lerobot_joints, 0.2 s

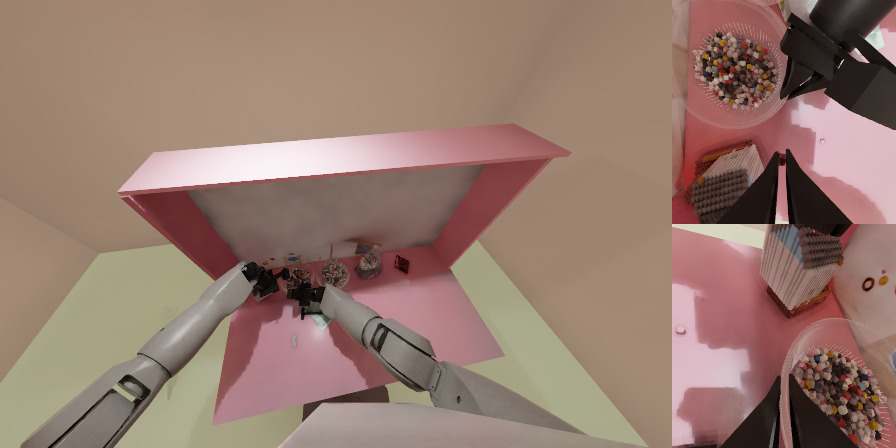R joints -28 9 60 25 15 18 20, 512 274 65, 22 79 -57, 94 -2 33, 7. L joints 11 46 -34 -82 -13 28 58, 499 332 161, 8 -25 -97, -94 -34 1, 7. Torso joints -30. Base. Camera 159 59 1003, 66 0 -75, 0 -100 0
{"right_j1.pos": -28.4, "right_j2.pos": 9.1, "right_j3.pos": 59.7, "right_j4.pos": 25.1, "right_j5.pos": 15.2, "right_j6.pos": 18.1, "right_j7.pos": 20.1, "right_grip.pos": 8, "left_j1.pos": 11.0, "left_j2.pos": 46.4, "left_j3.pos": -34.5, "left_j4.pos": -81.7, "left_j5.pos": -12.8, "left_j6.pos": 27.8, "left_j7.pos": 57.7, "left_grip.pos": 7, "t1.pos": -30.0, "forward.pos": 0.0, "left.pos": 0.0, "turn_left.pos": 0.0}

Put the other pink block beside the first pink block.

{"right_j1.pos": -28.4, "right_j2.pos": 9.0, "right_j3.pos": 59.9, "right_j4.pos": 25.4, "right_j5.pos": 15.4, "right_j6.pos": 17.2, "right_j7.pos": 20.4, "right_grip.pos": 2, "left_j1.pos": 6.7, "left_j2.pos": 49.3, "left_j3.pos": -32.4, "left_j4.pos": -85.2, "left_j5.pos": -11.6, "left_j6.pos": 23.9, "left_j7.pos": 57.8, "left_grip.pos": 2, "t1.pos": -30.0, "forward.pos": 0.0, "left.pos": 0.0, "turn_left.pos": 0.0}
